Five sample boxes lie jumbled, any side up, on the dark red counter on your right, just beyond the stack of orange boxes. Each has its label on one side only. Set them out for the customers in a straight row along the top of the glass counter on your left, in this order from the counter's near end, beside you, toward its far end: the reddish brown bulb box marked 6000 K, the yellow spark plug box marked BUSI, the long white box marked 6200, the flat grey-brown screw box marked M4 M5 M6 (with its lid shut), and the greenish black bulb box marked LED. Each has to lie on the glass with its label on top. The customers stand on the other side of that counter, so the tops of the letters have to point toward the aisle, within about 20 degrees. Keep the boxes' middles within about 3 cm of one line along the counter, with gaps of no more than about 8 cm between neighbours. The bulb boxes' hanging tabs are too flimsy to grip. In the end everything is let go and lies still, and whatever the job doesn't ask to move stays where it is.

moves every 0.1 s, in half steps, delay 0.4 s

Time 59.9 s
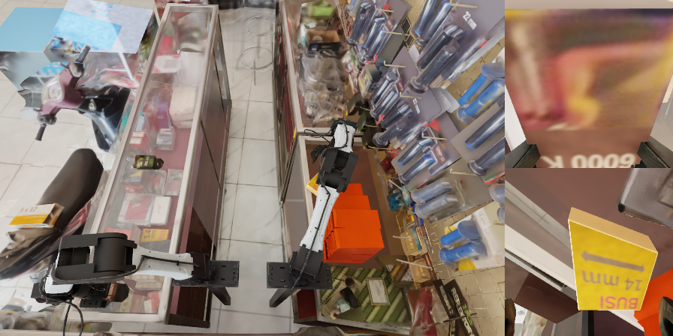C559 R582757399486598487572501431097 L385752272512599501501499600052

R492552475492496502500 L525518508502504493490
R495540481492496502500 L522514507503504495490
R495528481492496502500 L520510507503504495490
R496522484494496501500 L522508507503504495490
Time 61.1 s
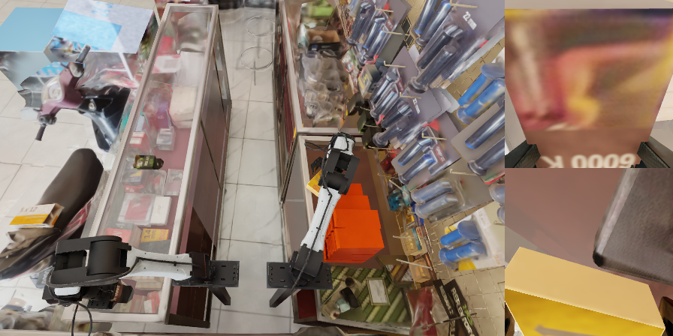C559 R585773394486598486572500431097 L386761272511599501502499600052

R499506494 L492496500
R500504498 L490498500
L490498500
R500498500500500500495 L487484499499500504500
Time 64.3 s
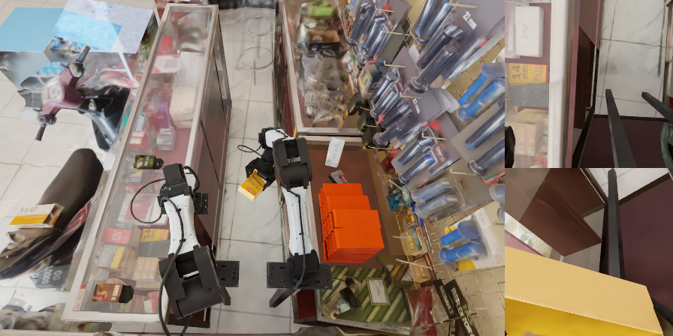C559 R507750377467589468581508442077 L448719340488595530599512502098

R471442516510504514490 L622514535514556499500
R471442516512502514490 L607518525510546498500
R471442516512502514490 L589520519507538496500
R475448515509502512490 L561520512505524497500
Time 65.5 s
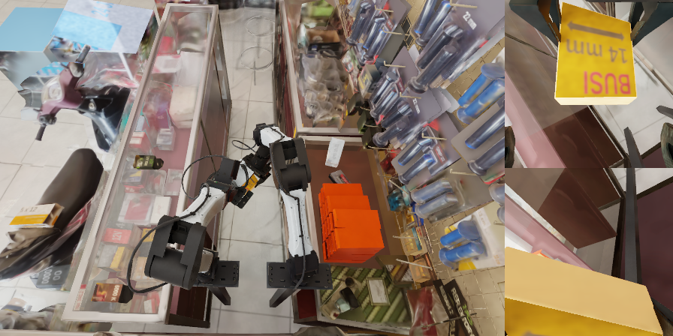C559 R500743377461587472579516441077 L486724360513586548580519444098

L506498499
L504496499
L502496500
hold
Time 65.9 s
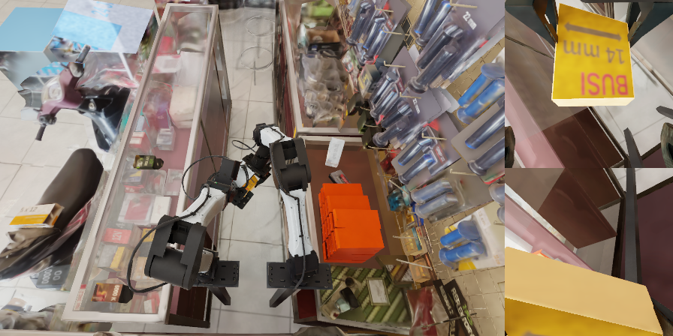C559 R500743377461587472579516441077 L487724359514586549580519443098

hold
L500496502
hold
hold
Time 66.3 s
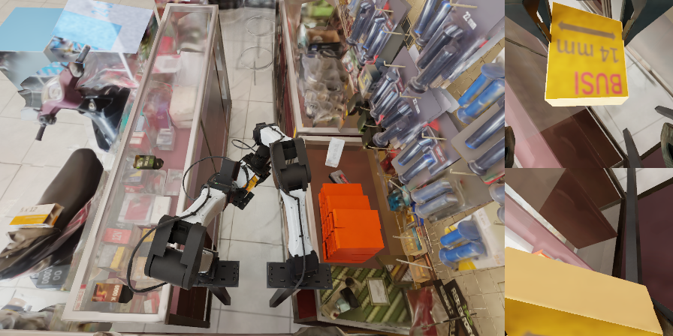C559 R500742378461588472579517441077 L488724359515586548579519442098

hold
L501506506
L502514510
L507532519494500501500
L508554525488502503500
L510562531488502503500
L514556540494502501500
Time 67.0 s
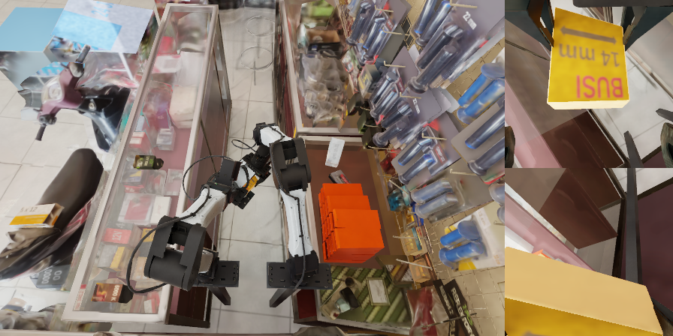C559 R500742378461588472579517441077 L488723360516585551579519443098

L512544540
L511534536
L510520531
L509512527
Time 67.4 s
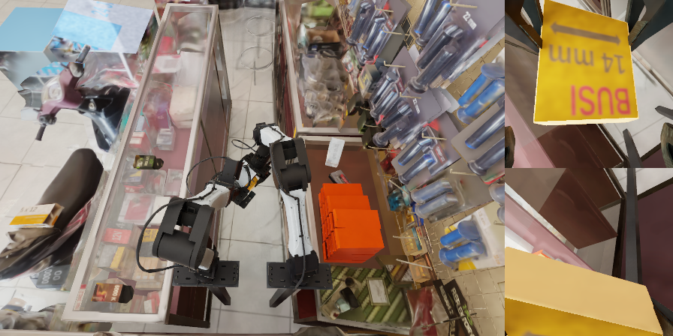C559 R500742378461588472579517441077 L489732363515587547579518441098

L508504523
L507500519
L507498519
L506496517
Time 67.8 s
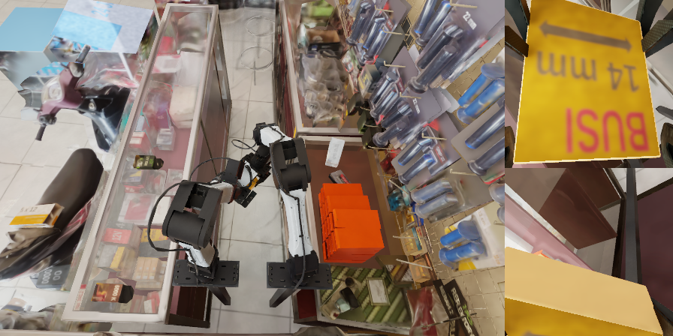C559 R500742378461588472579517441077 L490739367515588546579517441098

L506496517
L504496517
L503498514
L501500506500500500494
L500502502500500500494
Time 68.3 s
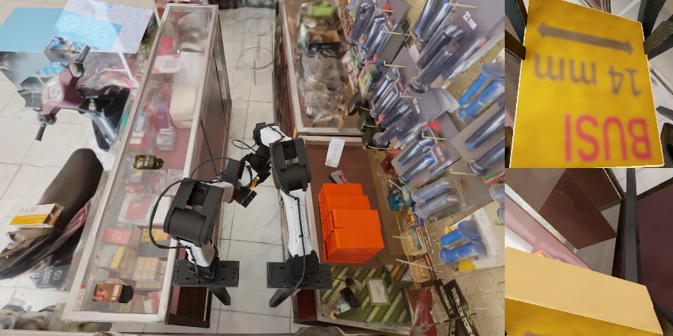C559 R500742378461588472579517441077 L491739367515588546579517441098

hold
hold
hold
hold
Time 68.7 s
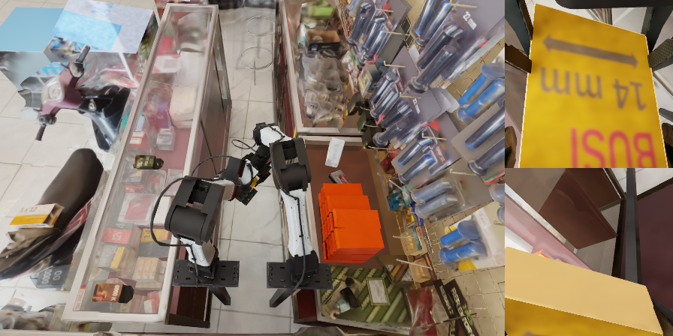C559 R500742378461588472579517441077 L491739369515587546579518441093

L500498502500500500495
L500498500500500500495
hold
hold
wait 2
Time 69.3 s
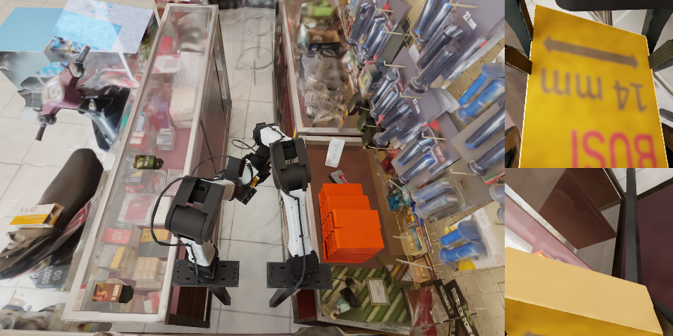C559 R500742378461588472579517441077 L491739369515587546579518441089

L500502498498500500467
L500502498498500500467
L498500500500498502483
L496500501500498502486
L496500501500498502486
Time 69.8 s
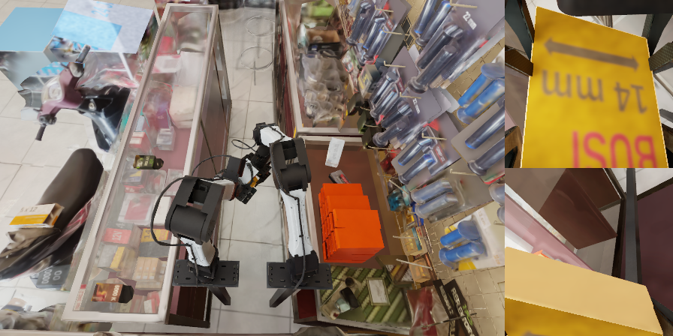C559 R500742378461588472579517441077 L492739369516587546579517441081

L496500501500498502486
L496500501
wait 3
R500502498500500498522
R500500498500500498522
R500500498500500500516
L501494506
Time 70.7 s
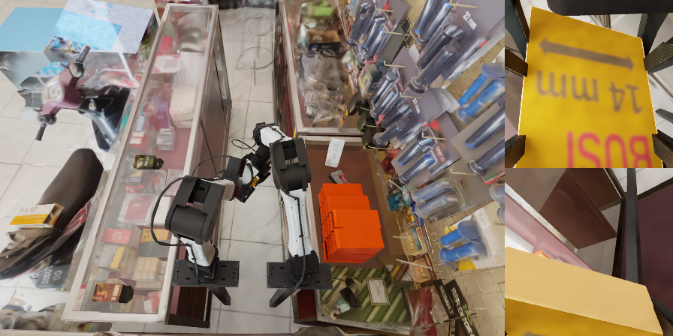C559 R500742378461588472579517441077 L492739369516587546579517440070

L503494505
L503494505
R503488503 L503494505
R504476507504500499500 L503496503
